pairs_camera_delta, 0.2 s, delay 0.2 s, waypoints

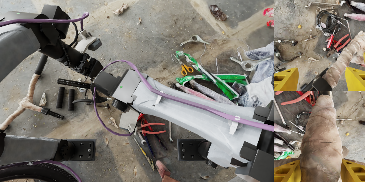R 0 48 529, 8 19 98, -97 -22 12, 44. L -154 -76 513, 49 28 83, 76 33 -56, 55. Camera 799, 0 -26 -97

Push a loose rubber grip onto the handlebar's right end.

R: position x=+10 y=+6 z=-1 rotation rx=-1.2 ry=+2.4 rz=-0.9 grip=-44 | L: position x=-43 y=-10 z=-1 rotation rx=-1.9 ry=-1.5 rz=+3.0 grip=-1
